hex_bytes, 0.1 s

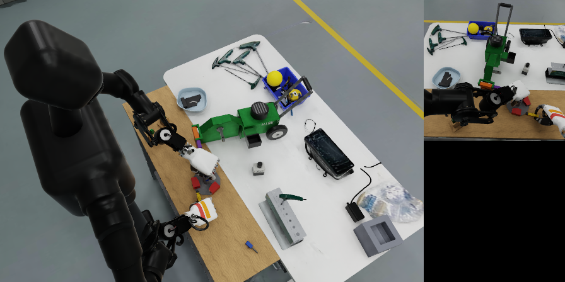R -45 1238 448, -21 65 73, 96 -1 28, 11, tips -40 132 183, -45 168 202, -47 126 145, -65 132 133, -87 137 128. L -24 1213 537, 3 96 -27, 91 -14 -39, 24, tips 36 108 196, 39 168 208, 41 119 149, 61 124 139, 84 127 136. Camera 1270, 0 86 50, 100 0 0

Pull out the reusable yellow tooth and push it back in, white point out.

7D87FB82D800800800FFF800800800800800800800800800800800800800800800800800800800800800FFF800800800800800800800800800800800800800800800
